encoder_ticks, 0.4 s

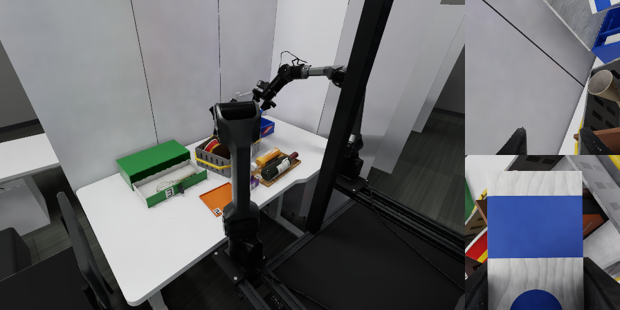R joints 6 102 -85 32 53 17, 439 -182 231, 41 47 -78, -31 -74 -60, 46. L joints -31 93 -52 21 -24 31, 404 35 258, 75 -61 -26, -57 -41 -71, 29. Camera -306 599 662, 64 -55 -54, -65 -76 0
2120,3210,1081,2412,2649,2237,46,1698,3107,1453,2283,1771,2401,29

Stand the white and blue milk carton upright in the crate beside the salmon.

2150,3112,1193,2531,2623,2307,0,1690,3048,1553,2419,1603,2328,30
